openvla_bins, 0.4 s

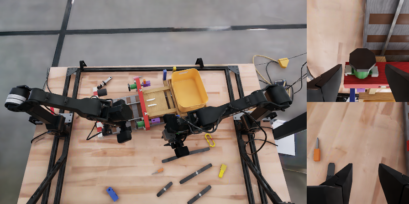R 52 171 903, -57 47 67, -30 -88 37, 29. L -98 99 939, 50 26 82, -22 -88 42, 50. Camera 1017, -1 -43 -90

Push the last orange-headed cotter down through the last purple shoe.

140 171 136 114 99 132 96 128 128 128 128 128 128 158
